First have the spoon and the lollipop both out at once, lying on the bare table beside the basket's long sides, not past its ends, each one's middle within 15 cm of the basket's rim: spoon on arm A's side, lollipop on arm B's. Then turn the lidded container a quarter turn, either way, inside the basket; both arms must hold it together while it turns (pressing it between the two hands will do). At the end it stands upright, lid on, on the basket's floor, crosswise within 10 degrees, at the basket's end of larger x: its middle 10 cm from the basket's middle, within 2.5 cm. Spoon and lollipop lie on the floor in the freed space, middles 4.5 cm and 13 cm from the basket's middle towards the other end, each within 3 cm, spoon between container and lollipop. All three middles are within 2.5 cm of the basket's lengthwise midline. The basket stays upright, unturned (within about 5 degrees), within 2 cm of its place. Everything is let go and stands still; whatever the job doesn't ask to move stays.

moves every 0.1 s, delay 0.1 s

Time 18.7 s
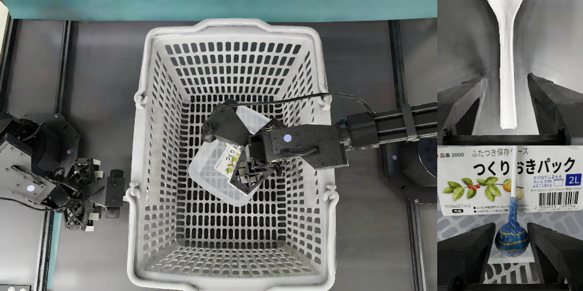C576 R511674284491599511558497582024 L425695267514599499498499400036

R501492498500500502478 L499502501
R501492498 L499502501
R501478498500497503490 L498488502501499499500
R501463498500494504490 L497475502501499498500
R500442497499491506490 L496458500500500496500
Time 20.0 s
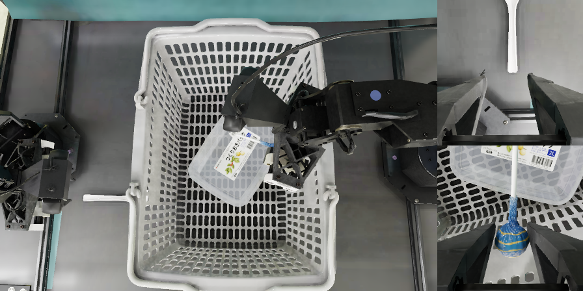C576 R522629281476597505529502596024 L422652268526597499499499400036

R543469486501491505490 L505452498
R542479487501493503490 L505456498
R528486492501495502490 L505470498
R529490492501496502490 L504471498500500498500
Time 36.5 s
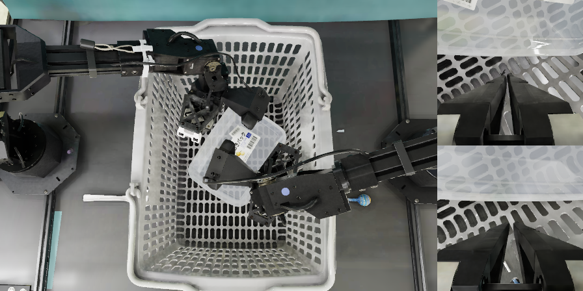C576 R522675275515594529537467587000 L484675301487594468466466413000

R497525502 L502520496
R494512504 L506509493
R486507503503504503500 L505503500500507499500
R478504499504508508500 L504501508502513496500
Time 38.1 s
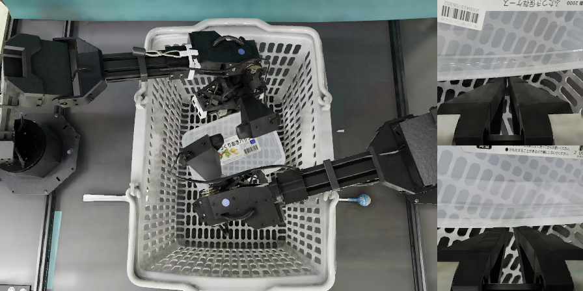C576 R503678271524594525588468535000 L497679313473595486411470466000

R482502509501522500500 L519499497500522499500
R482502510501522500500 L519498495500522499500
R487503505501515500500 L513488503501510496500
R492504498500507500500 L508477512501498493500
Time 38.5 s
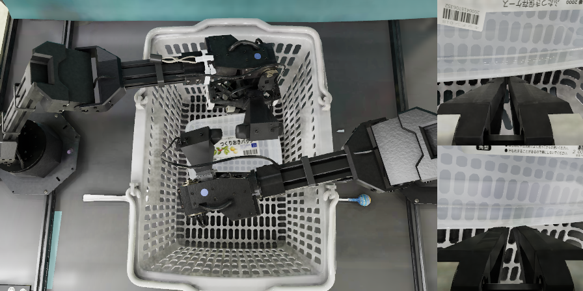C576 R499678272529594520594468512000 L502678314472596492405471487000

R497505500499506502540 L504464512501492490500
R500504502498509504540 L503452510501489488500
R502503505497511505533 L499447509501488489500
R502497509497510506513 L496449506501488490500
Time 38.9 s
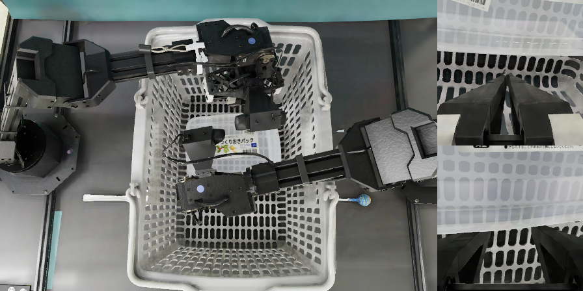C576 R499681272528595516596471504041 L503667317482598491404481478000

R501495511497508505500 L494450504500488490500
R501495512497508505500 L493451505500487490500
R501496515498505503500 L492451505500488490500
R500496519499502502500 L490452505501488490500
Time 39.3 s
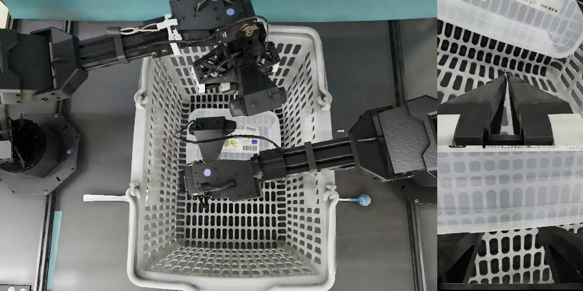C576 R499681276525596511597476495043 L501652317494599490407491465000

R500496520 L490456504501489491500
R500496515 L493468503500491493500
R500496513 L494473503500493494500
R499496511 L493476503500493495500
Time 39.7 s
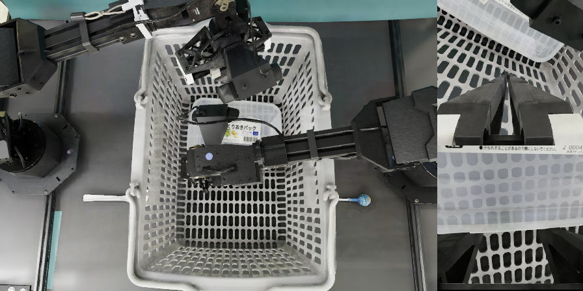C576 R500681281525596511597476494043 L499641318502600490410498457000

R499496511 L494476503500493495500
R500496511 L494479503500494495500
R499496509 L495482503500495496500
R500496507 L496484503500496497500
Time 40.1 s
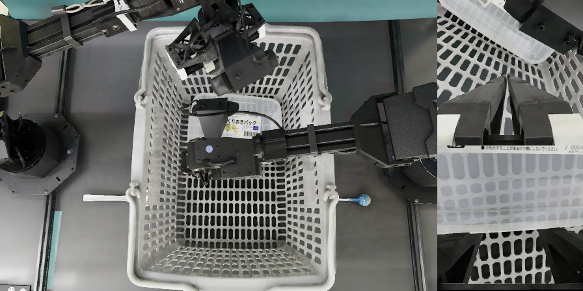C576 R500681285525596511597476494043 L497635318508599491413502451000

R500496506 L496486503500496497500
R500496506 L497485503500496496500
R499496507 L497484503500496496500
R499496506 L497486503500496497500
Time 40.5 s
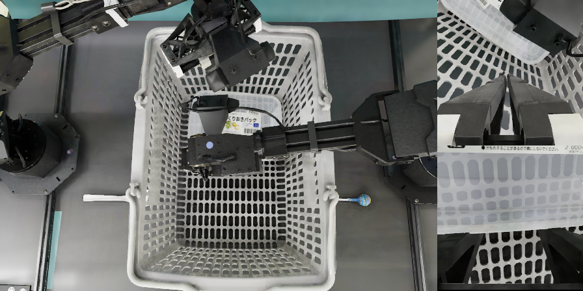C576 R500681286525596511597476494043 L496632318510599491414504449000

R499495505 L498489503500496497500
R500496503 L499491503500497498500
R500496503 L500492502500498498500
R500496501 L499493503
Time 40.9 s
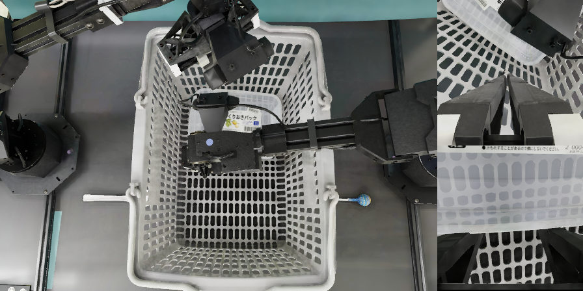C576 R500681287525596511597476494043 L496631318511599491415504448000

R499496502 L500493504501498498500
R499496501 L500494503
R499496502 L500493503
R499496502 L500493503500498498500
R499495501 L500493503500498498500
R499496501 L500493503500498498500
R499496501 L500493503500498498500
R500496501 L500493503500498498500
R499496501 L500493503
R499497501 L500493503
R499497501 L500494502
R499497501 L500494502
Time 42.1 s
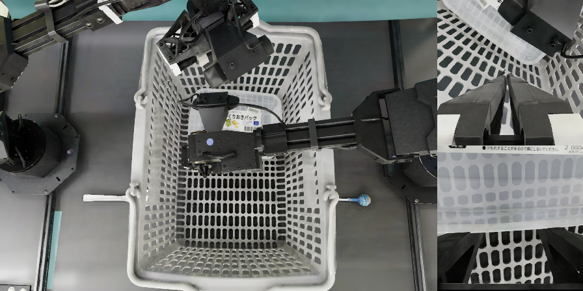C576 R500681287524596511597476495043 L496631318511599491415504447000

R500498501 L500494501
R499497501 L500494502
R499497501 L500494502
R499497501 L501494502
R499497501 L501494501
R499498501 L500495502
L500495502
R499498501 L500495501
L500495502
L488493493500495498540
L476492484499491497540
L479493485499492497540
L478495482498493498536
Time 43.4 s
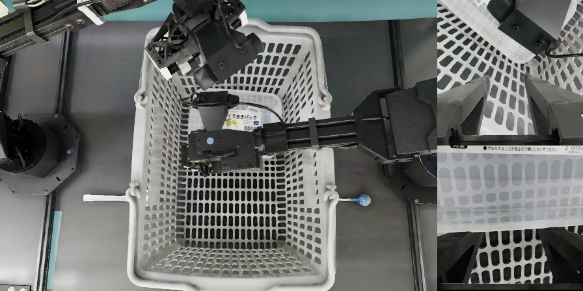C576 R500680287524596511597476495043 L490628315514599491420506441043

L473497478497491499523
L468496475497489498510
L476497480498492498500
L476499480498492499500
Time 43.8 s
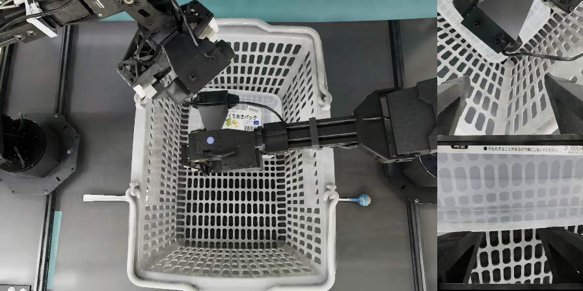C576 R500680287524596511597476495044 L481626308518598491427507432066

L472499478498491500500
L468498475497490499500
L476499481498493499500
R500492495 L477500482498492499500
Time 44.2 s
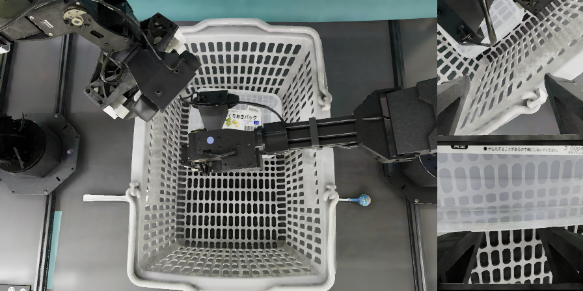C576 R500680287524596511597476495044 L471624301521597490435506424066

R500484490 L474501479498490500500
R499478487 L469500476498489499500
R499482488 L477501481499493500500
R499481490499497503500 L477502482499493500500
